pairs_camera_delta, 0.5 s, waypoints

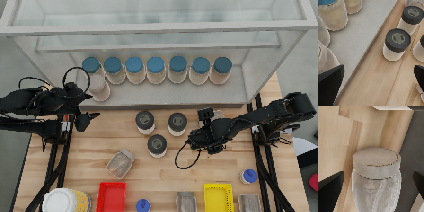R 205 93 999, -4 -9 100, -27 -96 -10, 79. L -252 0 882, 68 -3 73, 46 80 -40, 79. Camera 1051, -2 -41 -91

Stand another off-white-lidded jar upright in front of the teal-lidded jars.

R: position x=-1 y=+1 z=+3 rotation rx=+0.3 ry=+0.3 rz=-0.3 grip=+1 | L: position x=+6 y=+30 z=-20 rotation rx=+2.7 ry=+10.3 rz=+16.0 grip=+1
